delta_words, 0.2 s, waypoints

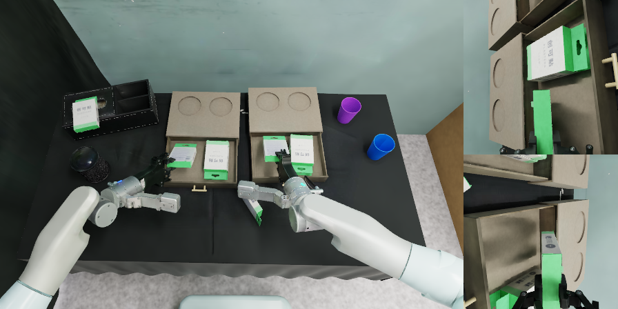R 124 810 381, -15 54 83, 1 -83 55, 17. L -195 818 369, 52 53 67, -2 79 -61, 17. Camera 916, -2 90 44, 100 2 0

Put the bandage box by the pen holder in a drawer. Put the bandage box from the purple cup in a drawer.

R left 5 down 15 away 10 tipaway 0 close 6 L right 2 down 6 away 12 tipaway 1 close 6
